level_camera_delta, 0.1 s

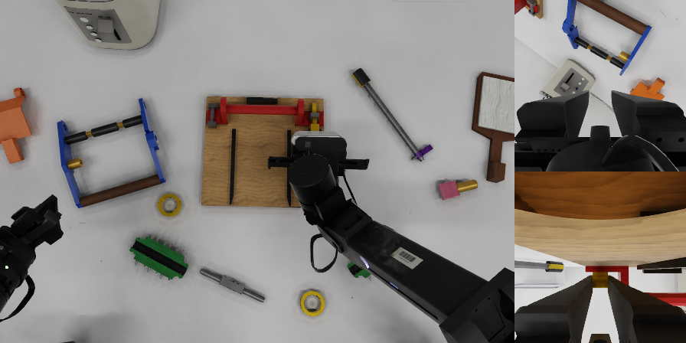R 110 726 248, 3 51 86, -100 0 3, 16. L -302 587 91, 5 64 76, -78 50 -37, 27. Camera 759, 0 97 24, 100 0 0

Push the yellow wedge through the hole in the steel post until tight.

R500501499499499499511 L500500500500500500501
